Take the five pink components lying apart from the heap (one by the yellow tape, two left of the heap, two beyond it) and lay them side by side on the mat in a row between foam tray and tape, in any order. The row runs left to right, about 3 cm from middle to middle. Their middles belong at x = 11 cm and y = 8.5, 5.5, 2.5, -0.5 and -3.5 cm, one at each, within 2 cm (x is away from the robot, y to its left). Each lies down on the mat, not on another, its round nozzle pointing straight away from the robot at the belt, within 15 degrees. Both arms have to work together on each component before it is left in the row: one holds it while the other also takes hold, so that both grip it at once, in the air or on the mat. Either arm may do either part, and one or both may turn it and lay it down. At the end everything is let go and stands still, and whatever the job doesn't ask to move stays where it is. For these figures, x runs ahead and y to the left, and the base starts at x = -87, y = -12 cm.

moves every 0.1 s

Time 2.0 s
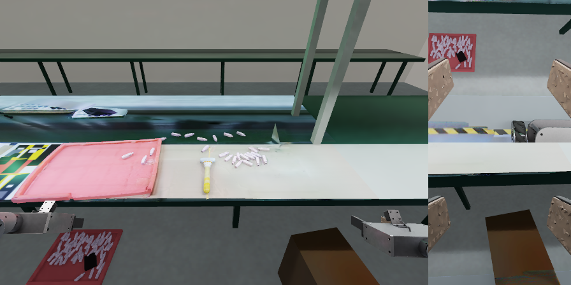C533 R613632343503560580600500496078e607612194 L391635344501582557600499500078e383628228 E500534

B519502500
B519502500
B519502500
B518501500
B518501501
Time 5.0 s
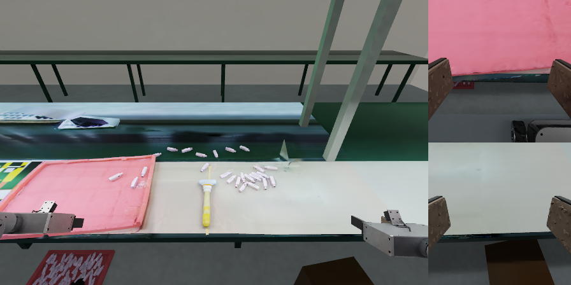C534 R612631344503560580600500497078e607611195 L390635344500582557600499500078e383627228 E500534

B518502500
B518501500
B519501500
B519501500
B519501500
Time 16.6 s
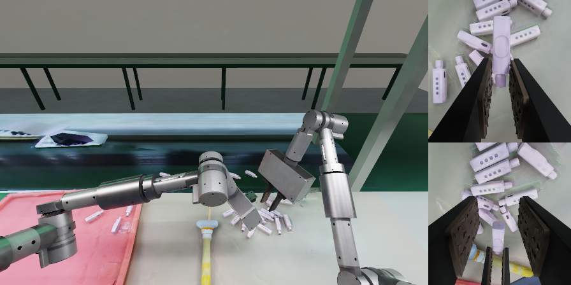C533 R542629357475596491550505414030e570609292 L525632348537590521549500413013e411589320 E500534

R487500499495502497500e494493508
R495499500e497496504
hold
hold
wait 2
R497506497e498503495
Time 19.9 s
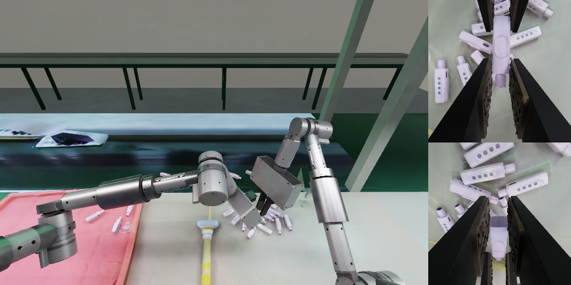C533 R536634354477597487548500412017e569609290 L525632348537590521549500413013e411589320 E500534

R501499500500500500515
R503495502
R505490503
R505488503
R505488503
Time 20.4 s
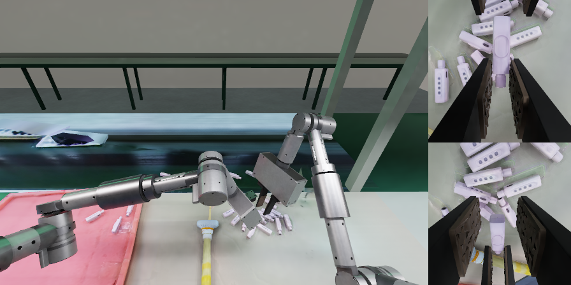C533 R538630355478597487548499412027e569608292 L525632348537590521549500413013e411589320 E500534

R505488504
R505489504
R503494502
hold
hold
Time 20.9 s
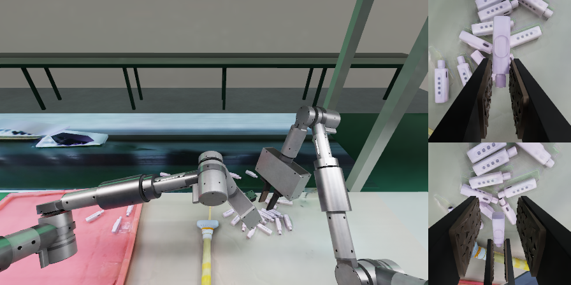C533 R540627356478597487548499412027e570607295 L525632348537590521549500413013e411589320 E500534

hold
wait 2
L499501501e498501500
L494502503500502501500e496501500
L488502507500503502500e492502500
L482504511499504502500e489502500
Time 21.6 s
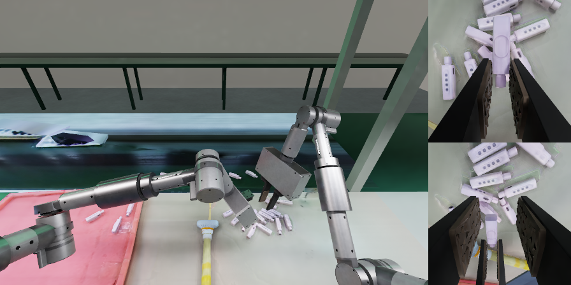C533 R540627356477597487548500412027e570607295 L522633350536591520546501411013e409590320 E500534

L477505514499506502500e485502500
L472506516498507503500e483502500
L467506517498508504500e481502499
L463506518498509503500e478503498
L461506517498510502500e476503498
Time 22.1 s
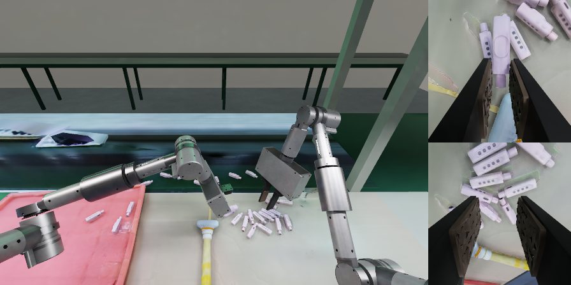C533 R540627356477597487548500412027e570607295 L505636359534593512530501405013e399591320 E500534

L458506517498510502500e475503497
L456506516498511502500e475502496
L455505515498512501500e474502496
L455503514498512499500e474502495
L454502512498512499500e473501494
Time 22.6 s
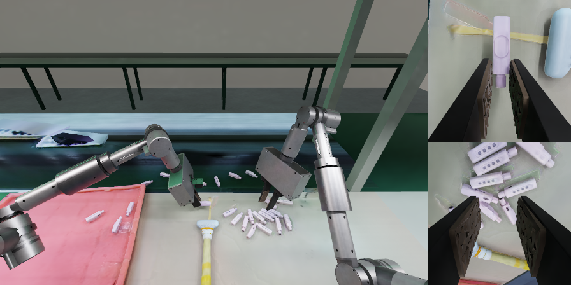C533 R540627356477597487548500412027e570607295 L482638368534594501507499400013e385592318 E500534

L455501510498512498500e474500494
L457500509499511497500e475500493
L460498508500511497500e477500493
L463498506500511497500e479499493
L467498505500509497500e481499493
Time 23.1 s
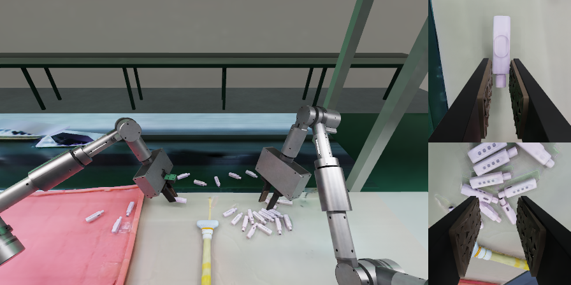C533 R540627356477597487548500412027e570607295 L461638372538592492484498401013e373592315 E500534

L470497504501508497500e482499493
L475497502501507497500e485499494
L480498502501506497500e488499495
L485498501501504498500e491499496
L492498500e496500498
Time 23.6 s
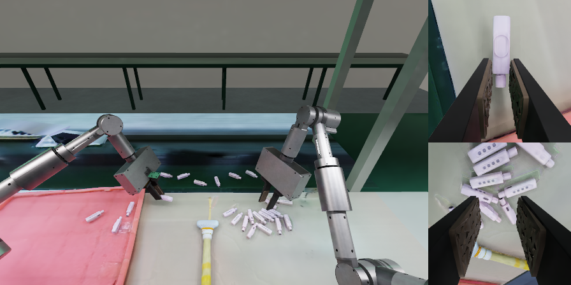C533 R540627356477597487548500412027e570607295 L450636373541591490474501403013e366591312 E500534

L497500500e499500500
hold
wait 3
L500500500500508500500
L500500500500516500500
L501498501500517500500
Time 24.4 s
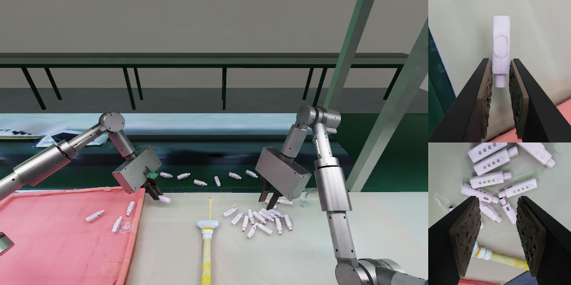C533 R540627356477597487548500412027e570607295 L449637373539591484459501409013e368589315 E500534

L500498500500516500500
L500499500500516500500
L501499500500517500500
L501499500500517500500
L500499500500517500500
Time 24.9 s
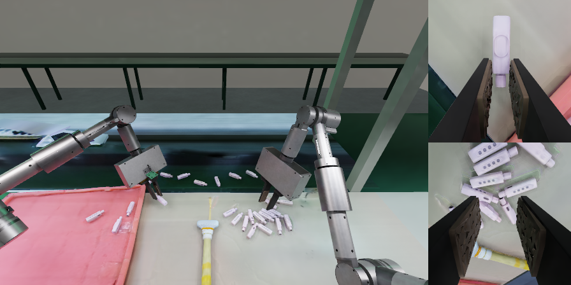C533 R540627356477597487548500412027e570607295 L448637373531591472432501426013e374584321 E500534

L501499500500517500500
L501499500500517500500
L501499500500517500500
L501499501500517500500
L501499500500516500500
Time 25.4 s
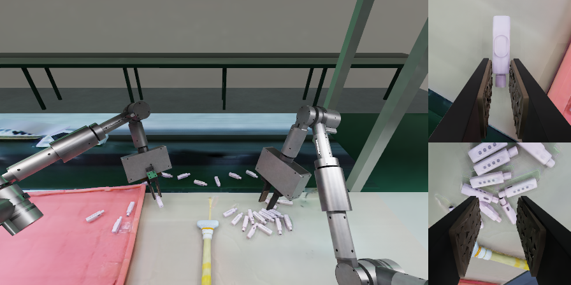C533 R540627356477597487548500412027e570607295 L448637373521591464412501452013e382579327 E500534

L500499500500516500500
L500503500500517500500
L501506500500517501500
L501507500500517501500
L500508500500517500500
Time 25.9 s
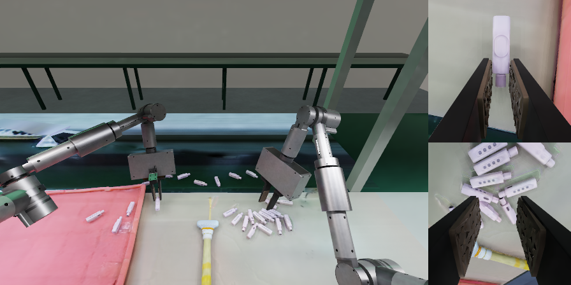C533 R540627356477597487548500412027e570607295 L448639373507591458401500483013e391575330 E500534

L500508500500516500500
L500508500500516500500
L500510500500509500500
L501512500
L500507500
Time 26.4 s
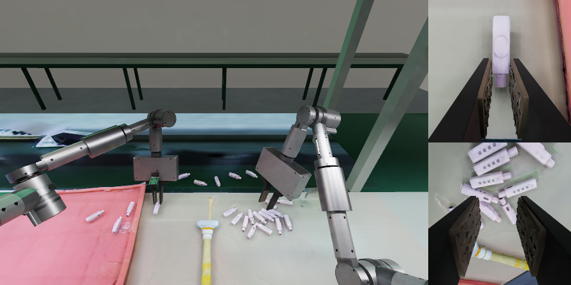C533 R540627356477597487548500412027e570607295 L448644373500590457400500501013e396574331 E500534

L500504500
L500505501
L500504501
L500502500
L500501500500500500508
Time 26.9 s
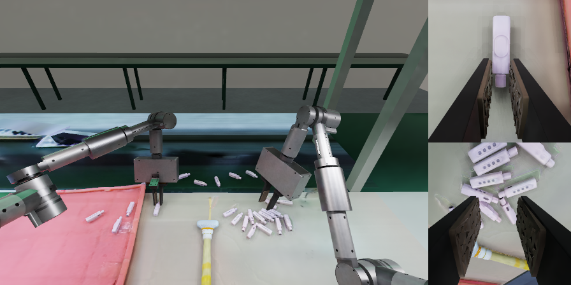C533 R540627356477597487548500412027e570607295 L448646373500590457400500501015e397574331 E500534

L500500500500500500508
L501498500
L501497500
L500492500
L499488500
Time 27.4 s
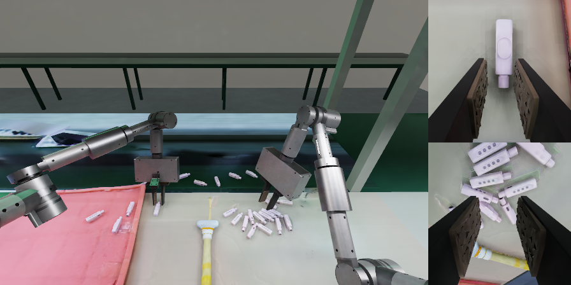C533 R540627356477597487548500412027e570607295 L448644373500591458400500501021e397574331 E500534

L500488500
L500490500
L500490500501500500509
L500490501501500500509
L500490500
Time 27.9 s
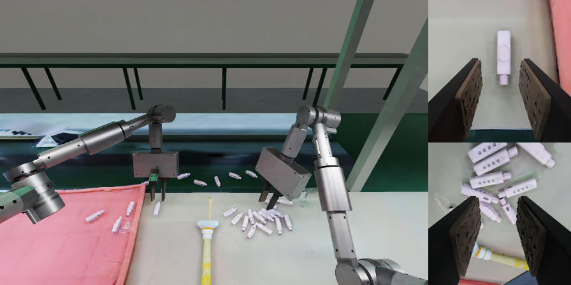C533 R540627356477597487548500412027e570607295 L448639373500591458400500502029e395573332 E500534

L499490500
L500494500
L500499500
hold
hold
L500500500500480509500
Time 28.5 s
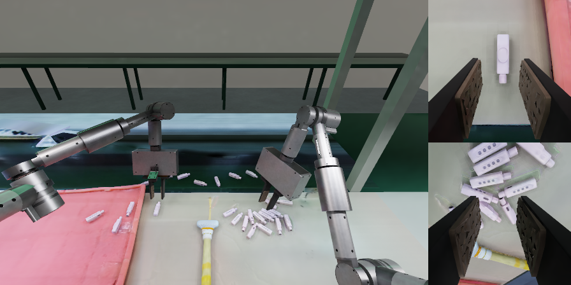C533 R540627356477597487548500412027e570607295 L448637373500591458400497494029e395572332 E500534

L500500500499461519500
L500500500499457521500
L500500500500456520500
L500500500500456520500
L500499500500457520500
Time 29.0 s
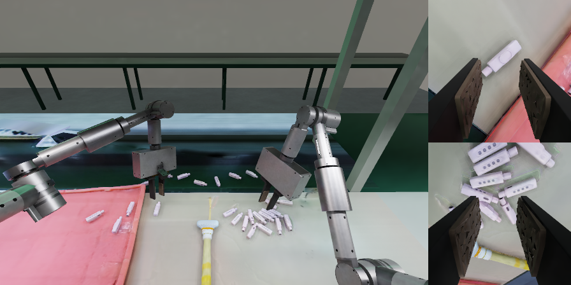C533 R540627356477597487548500412027e570607295 L448636373500591458446465424029e396572332 E500534

L500500500500457521500
L500500500500456521500
L501500500500456520500
L500500500500457520500
L500500499500456521500
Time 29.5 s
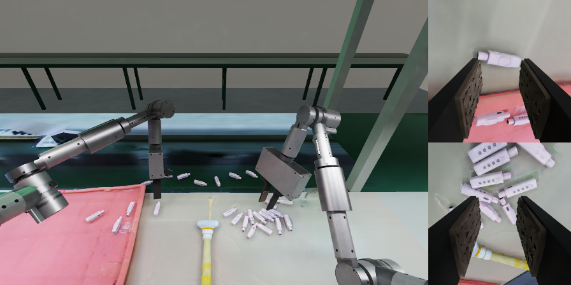C533 R540627356477597487548500412027e570607295 L448636373500591459537462415029e396573331 E500534

L500500500500456520500
L500501500500456520500
L500501500500456520500
L500500499500477511500
L500500499499497502500
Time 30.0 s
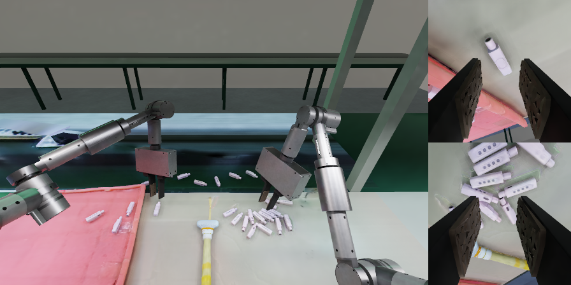C533 R540627356477597487548500412027e570607295 L448636373500591459589481458029e397574331 E500534

hold
hold
hold
L502501502502500501500e499501499
L510505507508500502500e500503499
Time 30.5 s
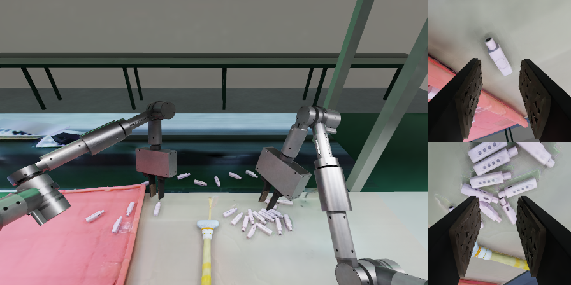C533 R540627356477597487548500412027e570607295 L449636374498592461589483457029e397575331 E500534

L521508511515501504500e501505497
L533509513521503504500e504506497
L546509511525505502500e505508495
L558506504526507498500e505509495
L569503493526509494500e506509494
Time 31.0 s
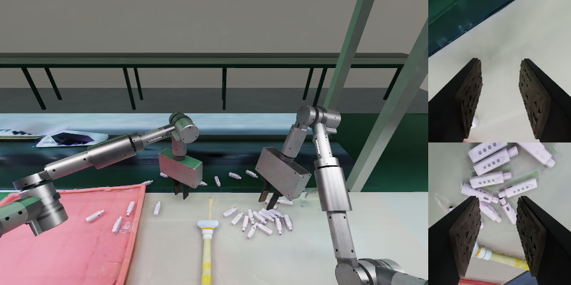C533 R540627356477597487548500412027e570607295 L473640378496600503586505448029e400578329 E500534

L576499479524511490500e506510494
L577495465520512487500e506510494
L573494455515512486500e506509494
L561493451510511487500e505507495
L544493458506509489500e503506496
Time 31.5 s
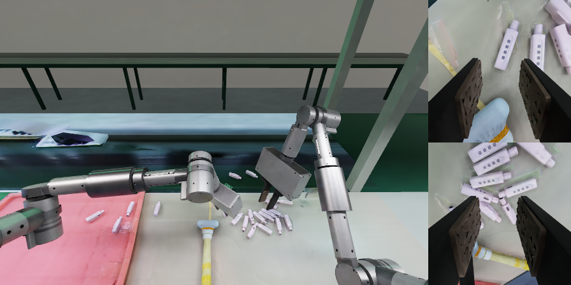C533 R540627356477597487548500412027e570607295 L509637357524592530575503434029e402582326 E500534

L526495472503506493500e501504497
L509499490501502498500e501501499
hold
hold
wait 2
L501506500500498500500
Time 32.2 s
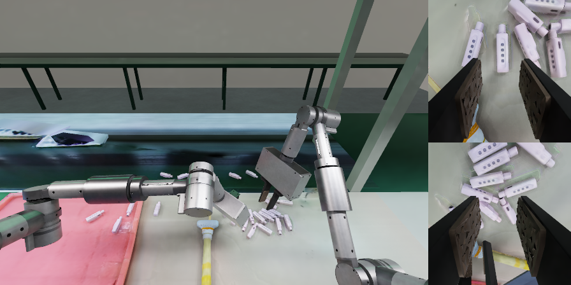C533 R540627356477597487548500412027e570607295 L513636353528591531573501431029e403583325 E500534

L503511500500497500500
L502508500
L502508499
L503512499
L501513500
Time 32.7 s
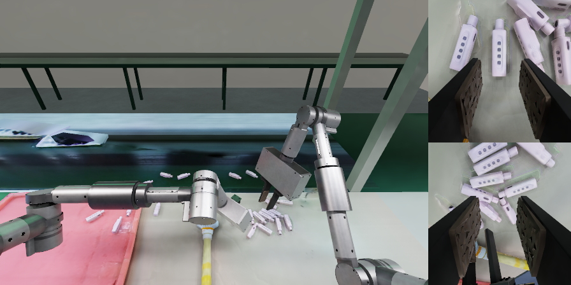C533 R540627356477597487548500412027e570607295 L515642353528591532574501433029e404585324 E500534

L500513500
L500508500
L500505500
L500505500
L500504500500500500488
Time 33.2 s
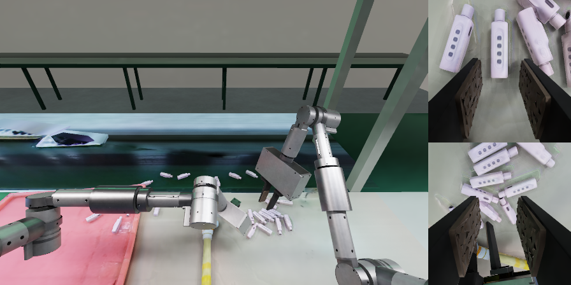C533 R540627356477597487548500412027e570607295 L515646353527591532574501433026e404587323 E500534

L500503500500500500488
L500502500500500500488
L500501500500500500491
L500498500
L500496500
L500492500
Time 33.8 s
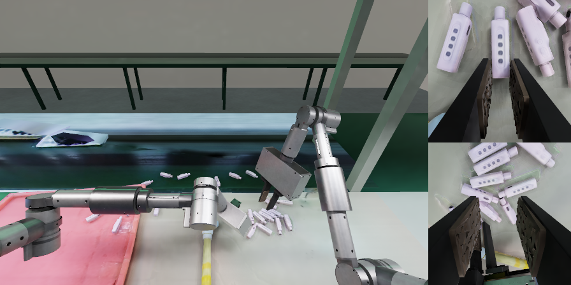C533 R540627356477597487548500412027e570607295 L515645353528591532574501433013e404587323 E500534

L500488500
L500486500500502500500
L500486500500504500500
L500486500500505500500
L500486501500505500500
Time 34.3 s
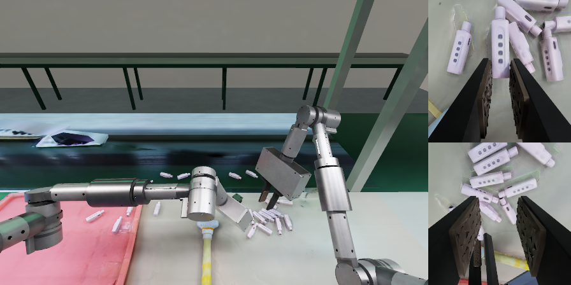C533 R540627356477597487548500412027e570607295 L516638352530591530570500429013e404584325 E500534

L499492501
hold
hold
hold
R491504505501495499500e497497503
R473513516503483496500e490489510
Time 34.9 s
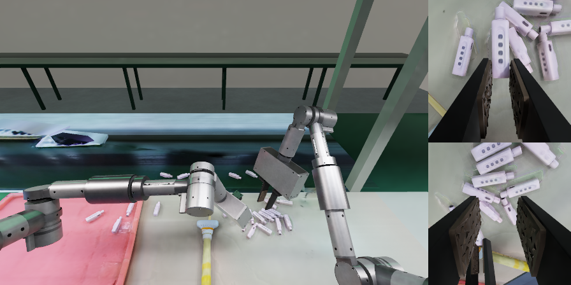C533 R538628358480597487554499416027e569606296 L516637352531590530569500428013e403583325 E500534

R461519523505474493500e484484514
R468515518505479494500e486486511
R486505507502492497500e495494504
R497501501
hold
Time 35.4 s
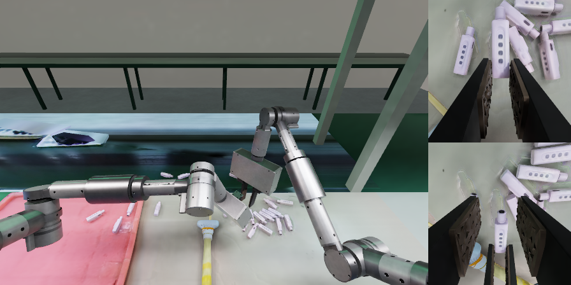C533 R527633364489599488572499431027e565601299 L516637352531590530569500428013e403583325 E500534

hold
hold
R498506496e499504494
R494517489500502500500e496510484
R495519489501503500500e496511482
R496510493e497506490
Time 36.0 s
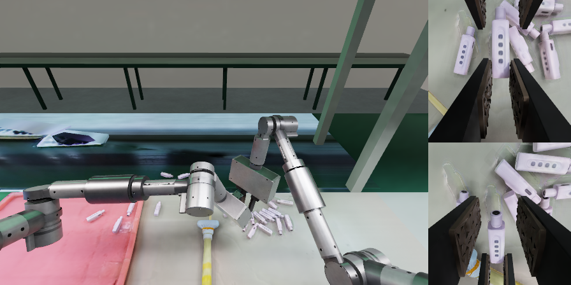C533 R525638360489599488571499429027e564604295 L516637352531590530569500428013e403583325 E500534

R499502498
hold
hold
hold
R500500501500500500482
R500500501500500500482
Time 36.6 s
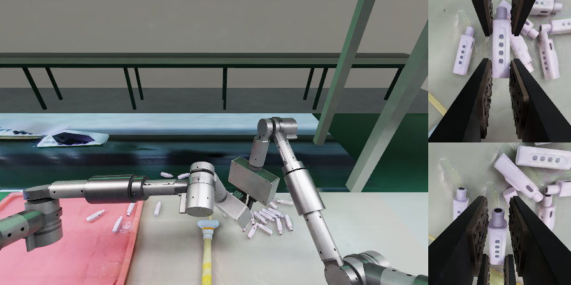C533 R525639360489599488571500429014e564605294 L516637352531590529569500427013e403583325 E500534

R500500500499500500494
hold
hold
Re507502503
R500500500500500500506e507502503
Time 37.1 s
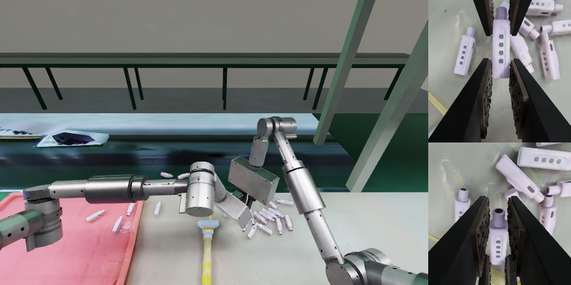C533 R525639360489599488571500429013e565605295 L516636352531590530569500428013e403583325 E500534

hold
hold
hold
hold
R500499500500500500515
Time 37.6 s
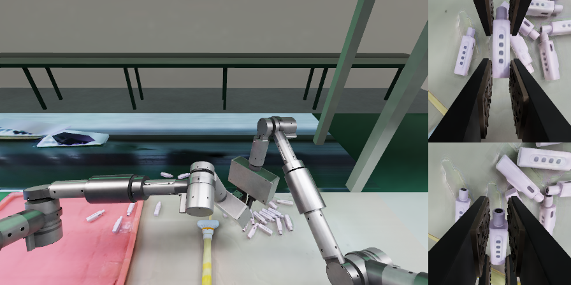C533 R525638360489599488570500429018e565604296 L516636352531590530569500428013e403583325 E500534

R500499500500500500515
R502494502
R504490504
R505489505
R505488505
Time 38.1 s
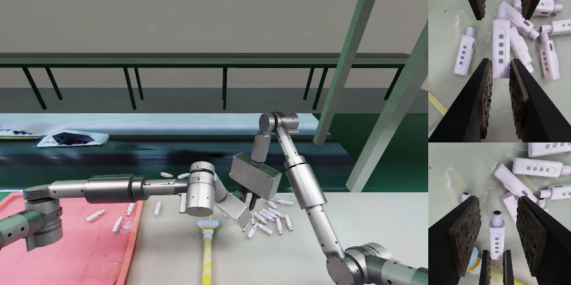C533 R527635362489599488570499429027e566603298 L516636352531590530569500428013e403583325 E500534

R504488505
R504488505
R502493503
R501498501
Re505501502
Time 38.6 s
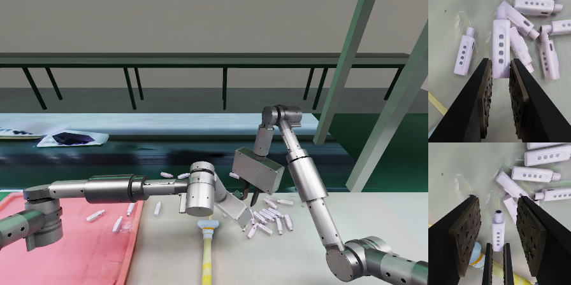C533 R528631364489599488570499429027e566602300 L516636352531590530569500428013e403583325 E500534

hold
hold
hold
hold
L484501505500495500500e488504498
L442502517499483499500e457511491
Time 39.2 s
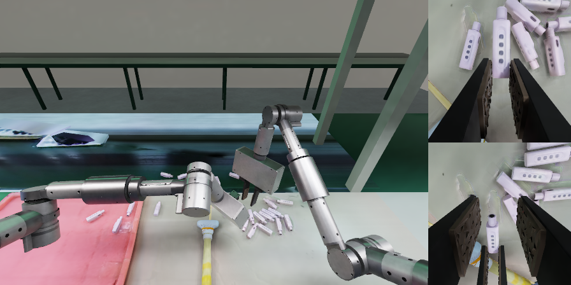C533 R528631364489599488570500429027e567602301 L510636354529590531573499432013e398584324 E500534

L395503524498472499500e424516481
L370501521499467500500e410514470
L375500512500469502500e419508465
L416498504501479502500e447502474
L465500500501492501500e478500488
